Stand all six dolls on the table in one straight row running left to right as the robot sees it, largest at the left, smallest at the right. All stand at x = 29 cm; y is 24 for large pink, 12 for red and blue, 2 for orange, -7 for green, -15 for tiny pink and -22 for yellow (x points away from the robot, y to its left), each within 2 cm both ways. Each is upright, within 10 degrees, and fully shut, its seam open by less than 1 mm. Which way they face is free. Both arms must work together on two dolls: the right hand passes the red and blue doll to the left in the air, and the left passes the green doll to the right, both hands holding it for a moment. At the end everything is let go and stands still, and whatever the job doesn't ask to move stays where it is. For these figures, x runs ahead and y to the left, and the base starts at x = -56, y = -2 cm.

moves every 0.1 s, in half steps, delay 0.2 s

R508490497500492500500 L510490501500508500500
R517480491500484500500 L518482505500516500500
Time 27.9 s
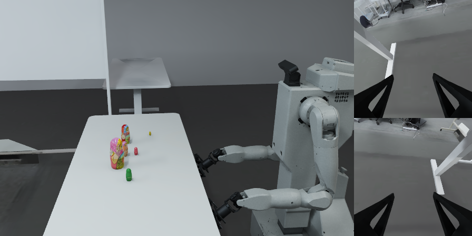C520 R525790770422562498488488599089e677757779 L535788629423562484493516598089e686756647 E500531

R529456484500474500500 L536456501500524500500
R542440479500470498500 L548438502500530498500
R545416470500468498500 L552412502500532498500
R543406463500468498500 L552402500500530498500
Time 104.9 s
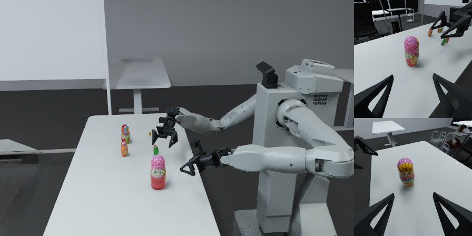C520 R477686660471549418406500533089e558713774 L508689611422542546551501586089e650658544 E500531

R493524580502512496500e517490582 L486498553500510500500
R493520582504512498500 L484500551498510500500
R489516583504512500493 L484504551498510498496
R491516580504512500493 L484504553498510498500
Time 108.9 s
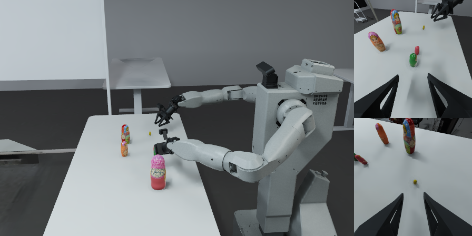C520 R465712795435561455443500582046e604680852 L476709693463549579590500543065e578681579 E500531

R488512495 L496514520
R489508493 L497512518500502500500
R488504495 L495510514
R488504495 L493510513
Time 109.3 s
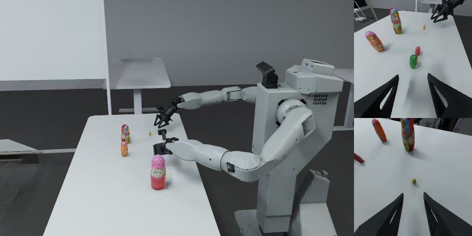C520 R464715795436562455443500582046e602682851 L475711696463549579590500543065e576682581 E500531

R490506495 L495508514
R492504497 L499506510
R496500498 L500504506
L500504502
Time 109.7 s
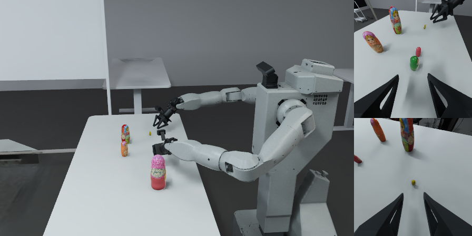C520 R462716794436562455443500582046e601683851 L473712698463549579590500543065e575683583 E500531

R496498500
R496498500
hold
hold
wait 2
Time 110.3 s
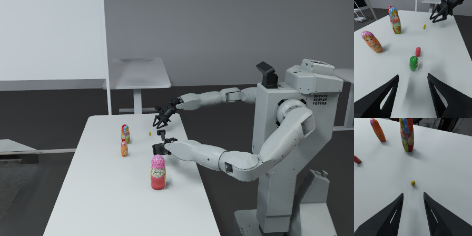C520 R462716794435561455443500582046e601683850 L473713698463549579591500542065e574684584 E500531

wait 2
L492516519
L487532537
L483540555
L485538561
L489520541
L490512529
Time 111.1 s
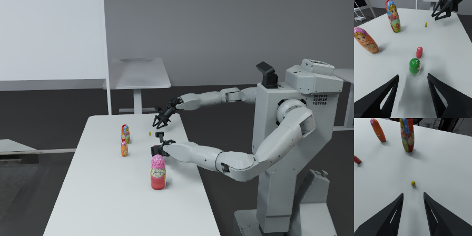C520 R462716794435561455443500582046e601683850 L470720706463550579591500543065e571686589 E500531

L486512521
L487510513500500500460
L497502510500500500460e499512510
L500498502500500500468e502510502
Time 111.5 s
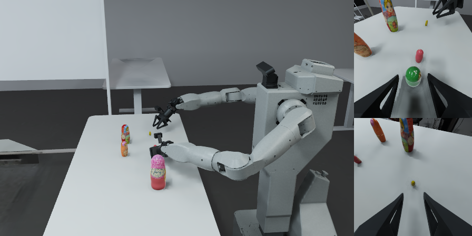C520 R462716794435561455443500582046e601683850 L467722710463550578590500543051e568688594 E500531

L502502498500500500489
L502500500500500500491
L502500500500500500491
L500498500500500500491
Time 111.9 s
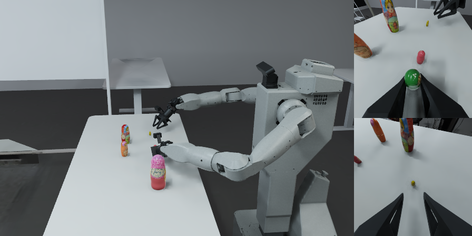C520 R462716794435561455443500582046e601683850 L467722711463550578590501543029e568689595 E500531

L500488498
L500480500
L502464500
L498450498
L496458498
L494478496
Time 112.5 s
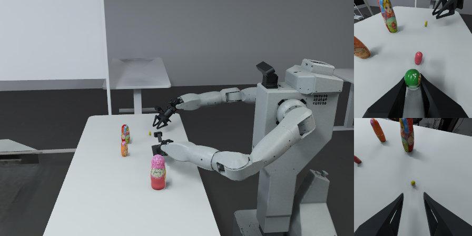C520 R462716794435561455443500582046e601683850 L469719711464550578591500542028e568688595 E500531

hold
L502506496
L502506498
hold
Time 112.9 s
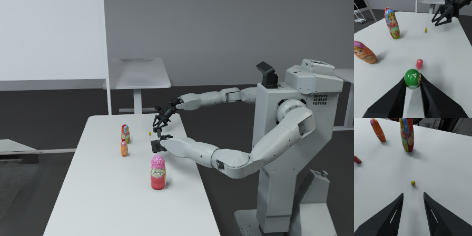C520 R462716794435561455443500582046e601683850 L467714711463549579591501542028e567686595 E500531

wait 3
L495508490
L492518481
L493516485
L493520487
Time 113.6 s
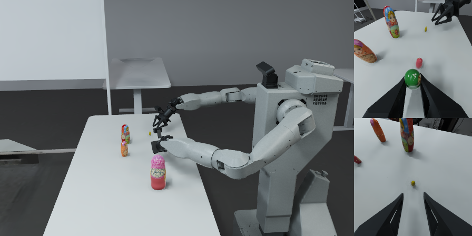C520 R462716794435561455443500582046e601683850 L468715711463549579591500542028e568686594 E500531

L497520494
L496520496
L496518496
L496516496
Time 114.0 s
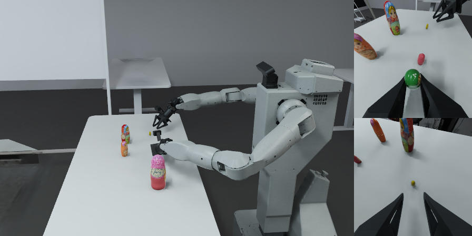C520 R462716794435561455443500582046e601683850 L467719709463549579590500543028e568687594 E500531

L498510498
L498510500
L498514502
L498512502
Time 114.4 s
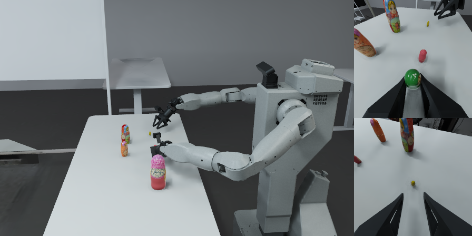C520 R462716794435561455443500582046e601683850 L467721708463549579590500543028e569688594 E500531

L498508502
L500502504
hold
hold
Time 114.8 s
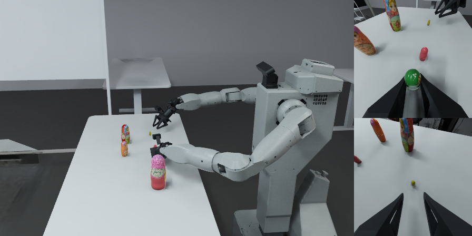C520 R462716794435561455443500582046e601683850 L466722708462549579590501543028e569689594 E500531

hold
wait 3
L500502500500500500531
L500500498500500500531
L505496490500500500522
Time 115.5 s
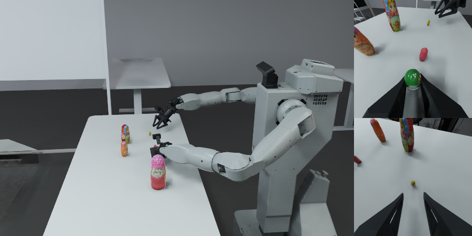C520 R462716794435561455443500582046e601683850 L466722708463549579590501543036e569689594 E500531

L509488483500500500505
L511480469
L511476461
L510468451500494500500
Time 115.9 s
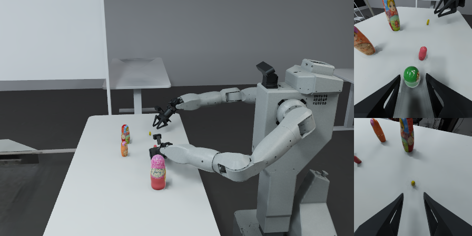C520 R462716794435561455443500582046e601683850 L468723706463550579591501542058e570688592 E500531

L509456445502492500500
L494444445502484502500
L476444446500476502500
L461448467502476502509
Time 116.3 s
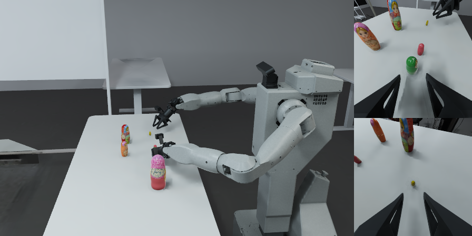C520 R462716794435561455443500582046e601683850 L470717697459550577588500547058e574687586 E500531

L451452484502476502509e493510513
L442464501502476502510e481518533
L441476515504476502506
L442496523502478500507
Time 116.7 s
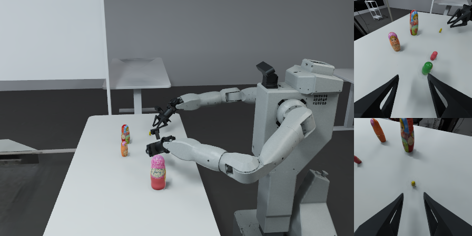C520 R462716794435561455443500582046e601683850 L459704691444547568578502563067e574686586 E500531

L444500527502478498505
L439500531502476500500
L439500535502476500500
L466500527502488500500
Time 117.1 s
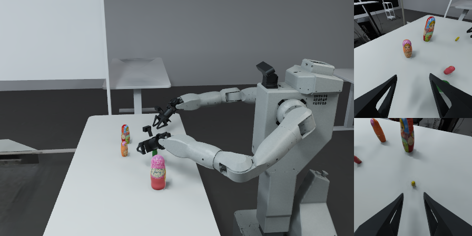C520 R462716794435561455443500582046e601683850 L447705694433547558566501575074e568689595 E500531

L474508528502494500500
L468510517502492500500
L463510515502490500500
L480504518e491512531
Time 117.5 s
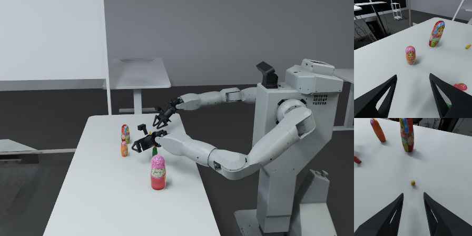C520 R462716794435561455443500582046e601683850 L439707699429547552559501580074e564691604 E500531

L485502517e492510525
L485506511
L483508509
L485504509
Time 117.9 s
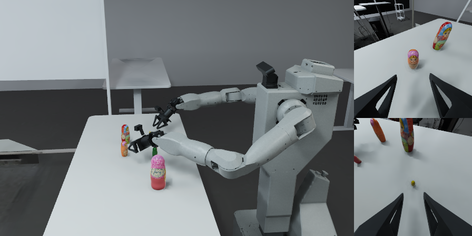C520 R462716794435561455443500582046e601683850 L435708702427546551558500582074e562693609 E500531

L487502509
L487500509
L487496509
L487496507
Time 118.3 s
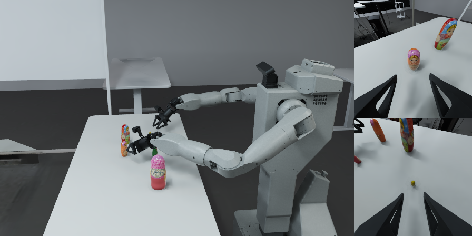C520 R462716794435561455443500582046e601683850 L433711704428547551558500582074e561693612 E500531

L494494505
L496494502
L498492500
L498492498
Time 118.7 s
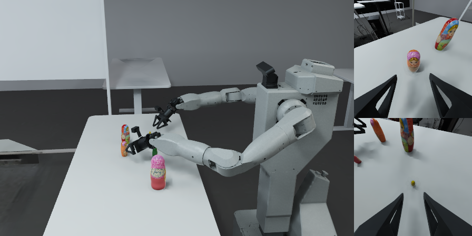C520 R462716794435561455443500582046e601683850 L432711705428547551558500582074e560693614 E500531

L498492500
L498492498
L498492498
L498496498
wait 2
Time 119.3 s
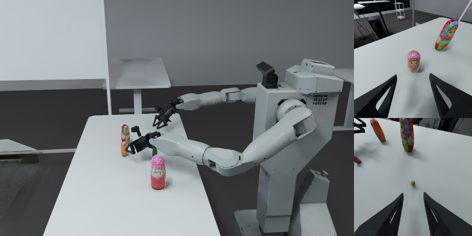C520 R462716794435561455443500582046e601683850 L432711705428546551558500582074e560693615 E500531

hold
R485512487 L483514515
R472526476 L465526531
R461536463 L454536542
R463538461 L460532551
R474522474 L475516538
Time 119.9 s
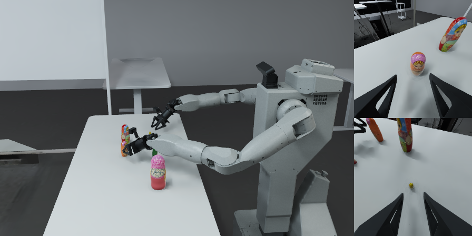C520 R457720792435562455443500582046e597686847 L426715707427546550557500582074e558692620 E500531

R479512482 L478508526
R479512488 L475512516
R482508495 L478510504
R493504491498500502460 L493504507498498500460
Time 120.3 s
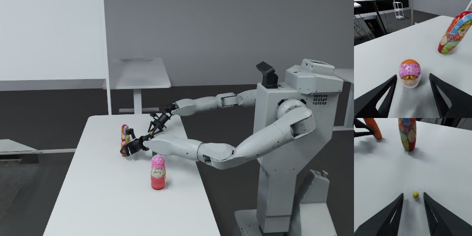C520 R453724788435561455443500582046e593690843 L421719713428546551558500582074e555691630 E500531

R500502496500500500460 L503500508500500500460
R502502500500500500474 L503500506500500500469
R502500500500500500494 L502502504500500500489
R502502500500500500493 L502502502500500498491
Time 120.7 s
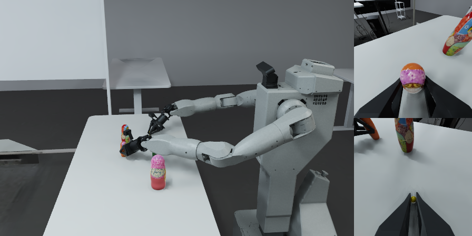C520 R451725788435561455443500582012e591691842 L419719713427546551557500582040e554691632 E500531

R500500498500500500494 L502502502500500498491
L502502502500500500491
R500492500 L500492502
R500482500 L500482502
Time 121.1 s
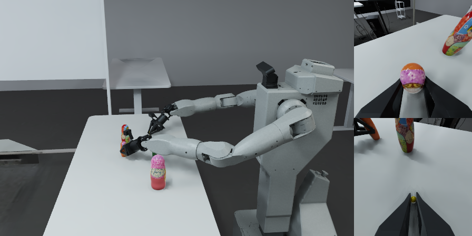C520 R451725787435561455443500582012e591691842 L420719713427546550557500582039e554691632 E500531

R500464500 L500464500
R500450502 L500448498
R498458506 L498456498
R496476506 L493476491
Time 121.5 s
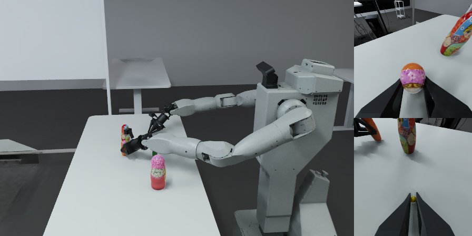C520 R452721786435561454442500582012e591690842 L421716715428547551558500582039e554690632 E500531

R500498504 L497498490
R502506500 L500504494
R502506500 L500506494
R502504502 L499506492
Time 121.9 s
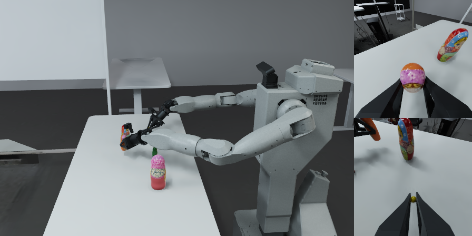C520 R451716787434560455443499582012e591689843 L420710715427546551558500582039e553688632 E500531

R502504500 L498504494
hold
hold
hold
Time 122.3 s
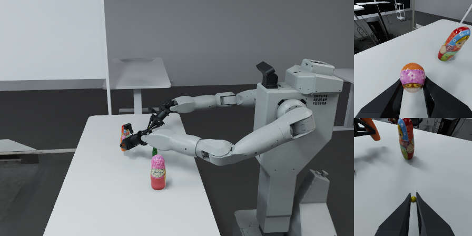C520 R451717787434560455443499582012e591689843 L420711714427546551557500582039e553688631 E500531

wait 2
R503500492500500500488 L508492495
R503498482 L515486491
R507498462500496500490 L534484477
R510498449500492500490 L547486468
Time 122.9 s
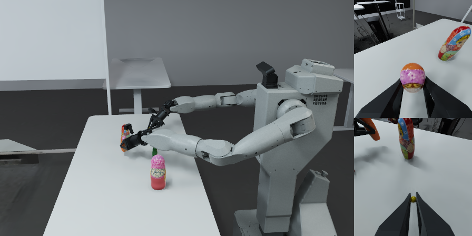C520 R452717786435561455443500582012e591689843 L421711714427547551557500582039e554689628 E500531

R511496437500486500490 L556492458
R512496431500482500490 L556500452500502500490
R509492433500482502490 L558504453
R507486436498482504490 L558504456
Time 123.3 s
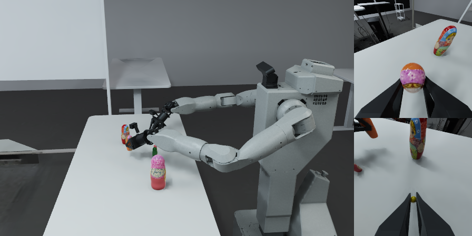C520 R455719776439562450437500577012e590690841 L431708708428546551558500581039e559692617 E500531

R507488436498480502490 L557502460e541528441
R507492436500480502490 L559504463e543528445
R507490434500482504490 L561512463500502500490
R507490434500482504490 L561514461
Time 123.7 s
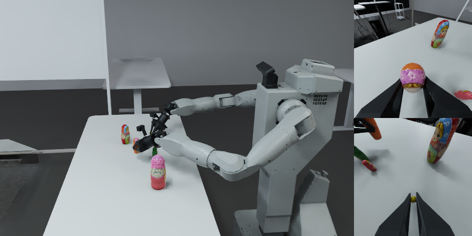C520 R458719765447562442427501569012e586691839 L443707700428545552558500581039e566696604 E500531

R509494435500480502490 L560514457
R507494432498480502490 L560514459500502500490
R505494432498482504490 L557510460
R505496438500484504490 L553512462
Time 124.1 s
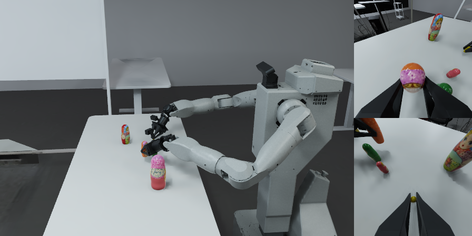C520 R461719752455562436419502559012e583692836 L455711693429546553559500580038e575699594 E500531

R503498460500490502490 L534508475
R500500470500494502490 L528512480
R500504474 L527510484500502500490
R500504474500496504490 L529508486
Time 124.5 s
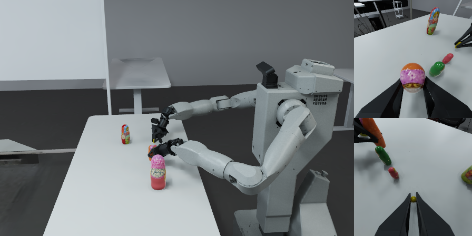C520 R462720744460562432415501552012e579693832 L463714687429547552559500581038e582700586 E500531

R500504476 L517508485
R499508484 L509512493
R499510492 L506512500
R499514494 L506512502
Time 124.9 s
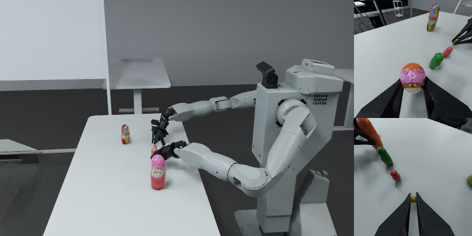C520 R462721740460561432414501551012e578694831 L466716684429547552559501581038e585700583 E500531

R500516494 L504512500
R499510494 L502508500
R498510496 L502510502
R496510498 L500512502
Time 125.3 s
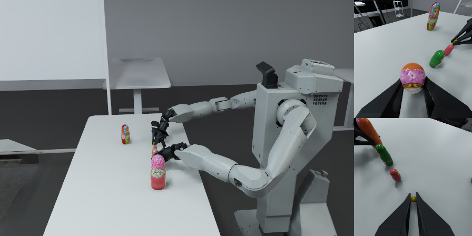C520 R463723740460561432414501551012e579695831 L467718684429547552559500580038e586701582 E500531

R496510498 L500510502
R498508496 L500504502
R498502496
R498502496 Le501510506
